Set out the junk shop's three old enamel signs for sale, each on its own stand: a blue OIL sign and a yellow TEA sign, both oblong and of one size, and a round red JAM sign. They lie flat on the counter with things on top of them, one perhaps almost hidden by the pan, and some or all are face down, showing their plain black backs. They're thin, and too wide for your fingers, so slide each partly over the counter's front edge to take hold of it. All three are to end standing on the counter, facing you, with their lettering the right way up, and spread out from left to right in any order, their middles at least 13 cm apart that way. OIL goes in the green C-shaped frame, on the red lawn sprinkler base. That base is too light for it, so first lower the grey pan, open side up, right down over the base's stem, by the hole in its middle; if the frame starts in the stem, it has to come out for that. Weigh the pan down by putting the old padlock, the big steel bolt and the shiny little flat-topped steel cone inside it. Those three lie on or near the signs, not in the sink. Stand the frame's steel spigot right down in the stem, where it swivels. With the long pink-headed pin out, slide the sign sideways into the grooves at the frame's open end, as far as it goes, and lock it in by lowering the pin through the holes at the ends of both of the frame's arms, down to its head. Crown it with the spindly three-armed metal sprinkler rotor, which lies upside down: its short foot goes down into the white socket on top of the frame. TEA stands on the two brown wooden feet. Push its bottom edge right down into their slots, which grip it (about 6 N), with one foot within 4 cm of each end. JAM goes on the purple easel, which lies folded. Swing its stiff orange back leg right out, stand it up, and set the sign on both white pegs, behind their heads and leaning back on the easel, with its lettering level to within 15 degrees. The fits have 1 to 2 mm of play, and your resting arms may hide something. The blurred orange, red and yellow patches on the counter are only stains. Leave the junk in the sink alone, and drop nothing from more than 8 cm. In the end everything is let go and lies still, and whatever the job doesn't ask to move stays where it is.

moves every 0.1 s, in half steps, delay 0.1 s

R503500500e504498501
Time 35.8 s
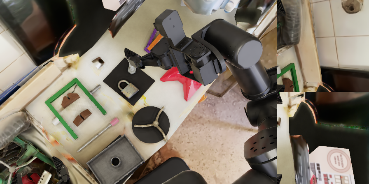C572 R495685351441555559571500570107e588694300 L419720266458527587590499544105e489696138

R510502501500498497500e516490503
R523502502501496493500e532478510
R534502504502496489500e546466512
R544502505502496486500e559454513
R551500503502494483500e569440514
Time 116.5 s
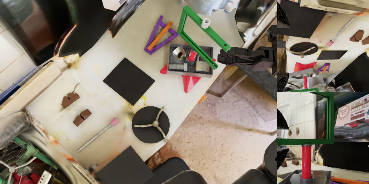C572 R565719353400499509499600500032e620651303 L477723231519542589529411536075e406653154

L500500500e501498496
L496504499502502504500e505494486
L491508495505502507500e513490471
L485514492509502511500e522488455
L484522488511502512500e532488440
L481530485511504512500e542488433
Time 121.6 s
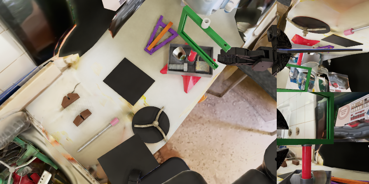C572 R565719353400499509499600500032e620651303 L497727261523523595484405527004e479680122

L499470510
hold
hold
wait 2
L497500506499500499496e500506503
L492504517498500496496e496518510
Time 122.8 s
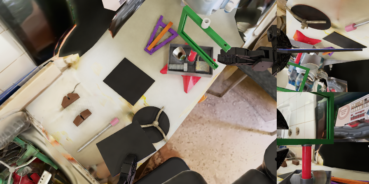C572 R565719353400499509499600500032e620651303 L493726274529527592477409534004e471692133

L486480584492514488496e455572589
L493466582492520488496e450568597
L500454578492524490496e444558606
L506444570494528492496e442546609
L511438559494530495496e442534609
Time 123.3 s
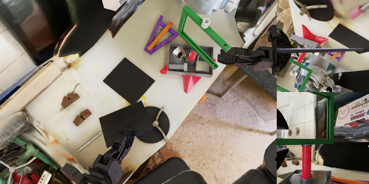C572 R565719353400499509499600500032e620651303 L492719292549531581474416548004e459707156

L514436545494532497496e444522606
L516436533494532500496e447512598
L514440523497528503496e453502587
L511448515497524503496e461498570
L507462507497520503496e471496552
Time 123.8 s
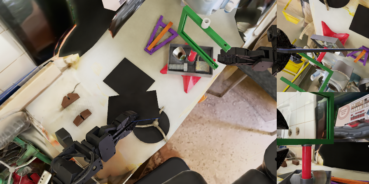C572 R565719353400499509499600500032e620651303 L496705298569536563488419558004e447711177

L503476506500512503496e483496533
L503490503e494498513
L504498501
hold
hold
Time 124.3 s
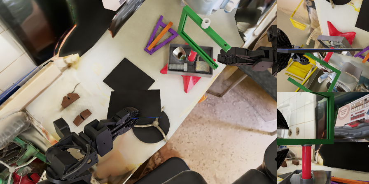C572 R565719352400501507501600502032e622649301 L497702299571537560492419559004e444710183

hold
R501494490514494494493
R503486479528490490493
R503476479533490490494
R500476476533490490500
R499474477535490488500
R500476476535488488500
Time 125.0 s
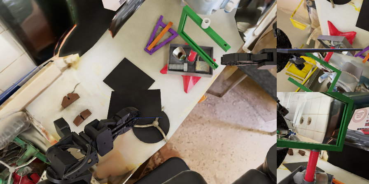C572 R566717346401511500510596528028e628644294 L497702299572536560492419559004e444710183

R502474477533488490500
R499476477533490490500
R500476476533490490500
R500476476532488489500
R502478477533488487500
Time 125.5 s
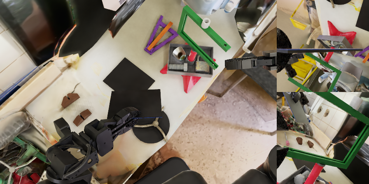C572 R568712339403525494517580558028e636638280 L497702299572536560492419559004e444710183

R502478477535488488500
R500478476533488490500
R500478476532490489500
R500478476533490487500
R502478474535488488500
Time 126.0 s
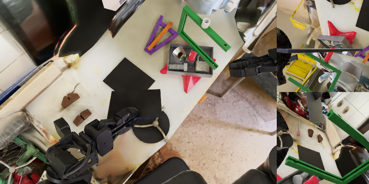C572 R569708334407537494518559579028e639634269 L497702299572536560492419559004e444710183

R502478474533488487500
R502478474533488487500
R502478474532488489500
R502480474532488489500
R503480476533490487500
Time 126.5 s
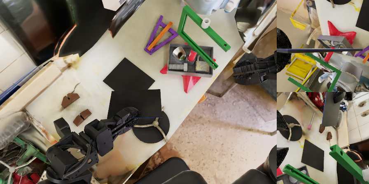C572 R570703327413549497514531594028e640629256 L497702299572536560492419559004e444710183

R502480474533490487500
R502480474533488487500
R502480474532488489500
R502478474532488489500
R502480474533488487500
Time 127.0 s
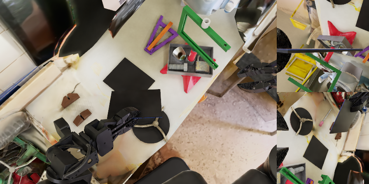C572 R572699321419559504506501600028e640626243 L497702299572536560492419559004e444710183

R502478477535488488500
R502478477535490488500
R499486486519494493500
R497492494
hold
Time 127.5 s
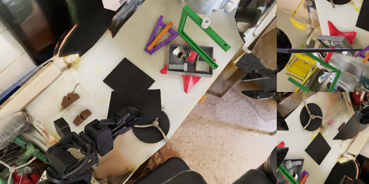C572 R573696317424564512499480598028e638625233 L497702299572536560492419559004e444710183

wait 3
R496502502e500500503
R489514506504500498500e503504508
R479528514508498497500e505506518
R467540516513496495500e509510529
R456548519517494496500e510514536
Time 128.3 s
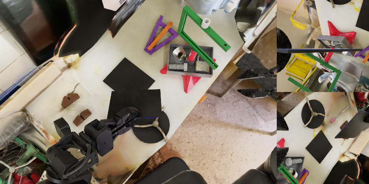C572 R568702321426565516496472596028e639627237 L497702299572536560492419559004e444710183

R444550517521494498500e511516542
R434548513524490500500e510518549
R422544505527488503500e508520553
R414536500529486507500e507522558
R407526486529484510500e506522559
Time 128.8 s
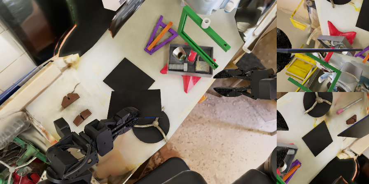C572 R550712325423558526489448585028e641631250 L497702299572536560492419559004e444710183

R403514477529482516500e503522559
R401502464528480520500e500522559
R407492454527480521500e498522555
R414484446524480521500e495518550
R423478441520482523500e494518546
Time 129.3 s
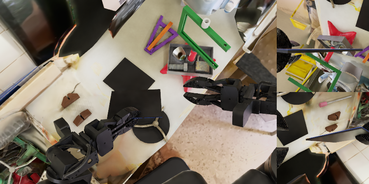C572 R529711317412539525487427567028e641635262 L497702299572536560492419559004e444710183

R435474444515484522500e493516540
R452476449511486521500e495512533
R465480461508490515500e494510524
R480490474503494508500e496506513
R492496488e499502504
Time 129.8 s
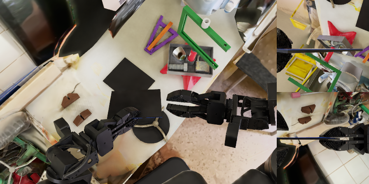C572 R518705306404523519492419558028e639638269 L497702299572536560492419559004e444710183

hold
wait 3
R497500500
R493498502
R486500504
R483502504
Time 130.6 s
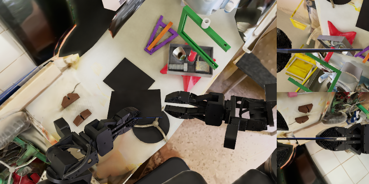C572 R516705307404522519493419558028e639639271 L497702299572536560492419559004e444710183

R483502501
R485502502
R486502504
R487502502
R489502501
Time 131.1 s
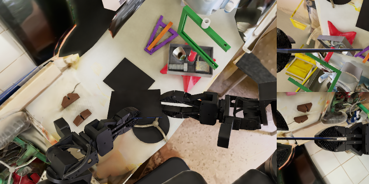C572 R513706307404522519492419558028e638641275 L497702299572536560492419559004e444710183

R490500502
R490500502
R490502502
R490502502
R490502502
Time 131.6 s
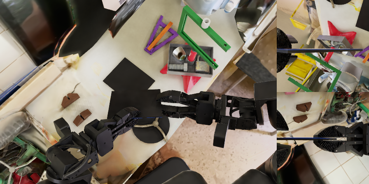C572 R510707307404522518492419558028e637641277 L497702299572536560492419559004e444710183

R490500502
R490500502
R489502503
R490502502
R493502502
